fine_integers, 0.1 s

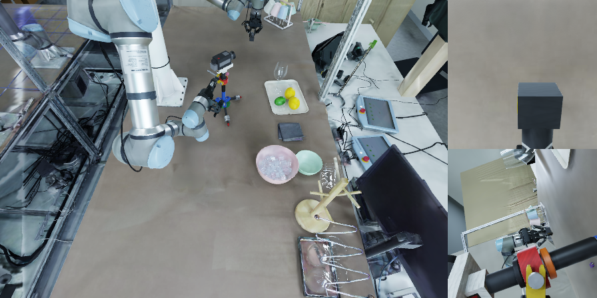R 342 -150 221, 32 95 0, -33 11 -94, 18. L 552 556 86, -7 13 -99, -100 2 8, 26. Camera 439 -1150 1009, -3 58 -82, 100 6 0
34193,-14997,22064,-14772,5275,189,1834,55221,55621,8630,-21593,22184,2208,2644

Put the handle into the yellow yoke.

34183,-15003,22068,-14784,5268,178,0,49818,46754,10213,-22869,23785,701,46
